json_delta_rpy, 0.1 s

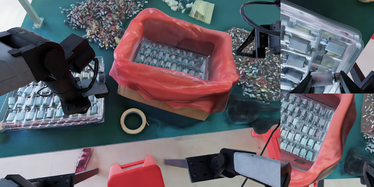R 280 -358 309, 47 -1 -88, -1 -100 1, 98. L 238 151 130, -2 2 -100, -94 -35 2, 36. Camera 63 0 547, 44 -10 -89, -12 -99 6

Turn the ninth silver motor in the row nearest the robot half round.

{"left": {"position": {"x": 0.0, "y": 1.0, "z": -1.1}, "rotation": {"roll": 0.2, "pitch": -0.3, "yaw": 11.7}, "grip": 0.30}}
